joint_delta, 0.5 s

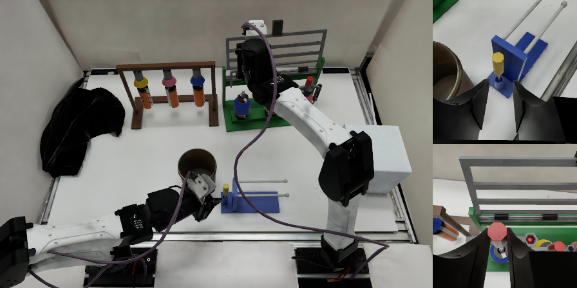R joints 31 111 103 -12 24 8, 521 -63 289, 95 10 -30, 11 -99 1, 20. L joints -67 50 18 16 -13 -4, 152 32 144, 57 -78 -27, -81 -59 0, 33. Camera -178 14 954, 52 1 -85, 0 -100 -2

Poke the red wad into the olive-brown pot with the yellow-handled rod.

R500500500500500500487 L530607507601531511499
